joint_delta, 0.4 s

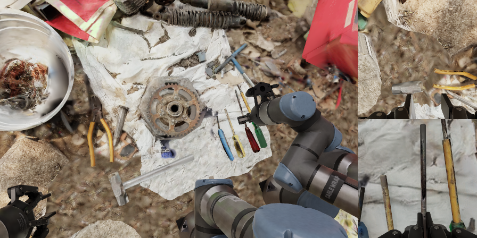R joints -57 -78 -145 -47 90 38, 322 -127 42, 1 0 -100, -10 -100 0, 7. L joints -21 -93 -95 -97 85 -16, 306 531 249, 0 -26 -96, 100 -8 2, 42. Camera 365 302 899, 5 -22 -98, -34 -92 19

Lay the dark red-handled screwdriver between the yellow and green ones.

R500481491527500500493 L500500500500500500501
